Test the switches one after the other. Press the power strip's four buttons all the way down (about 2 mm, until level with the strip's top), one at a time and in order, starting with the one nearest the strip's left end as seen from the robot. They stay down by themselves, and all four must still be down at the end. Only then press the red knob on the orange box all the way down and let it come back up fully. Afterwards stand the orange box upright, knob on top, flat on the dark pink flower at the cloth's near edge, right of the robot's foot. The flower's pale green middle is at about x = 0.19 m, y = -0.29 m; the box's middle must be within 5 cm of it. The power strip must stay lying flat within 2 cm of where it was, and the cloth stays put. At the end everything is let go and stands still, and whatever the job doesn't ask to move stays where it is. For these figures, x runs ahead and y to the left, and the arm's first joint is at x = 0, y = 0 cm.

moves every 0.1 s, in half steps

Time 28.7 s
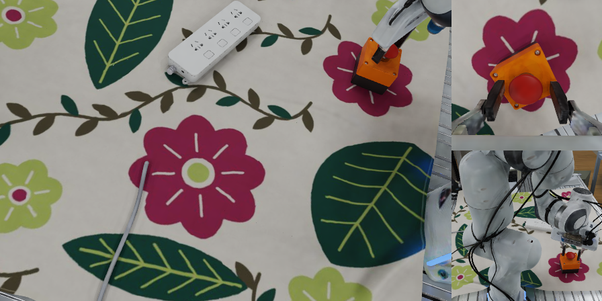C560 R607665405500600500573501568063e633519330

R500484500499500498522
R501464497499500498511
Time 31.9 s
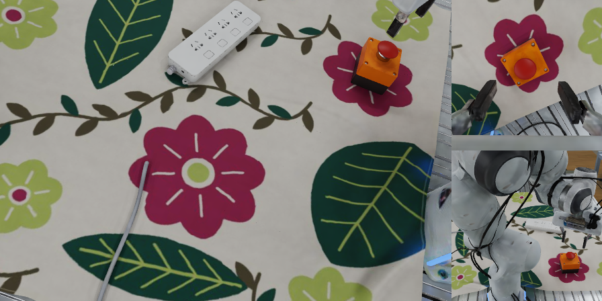C560 R607646405500600499573500568079e646521312

done
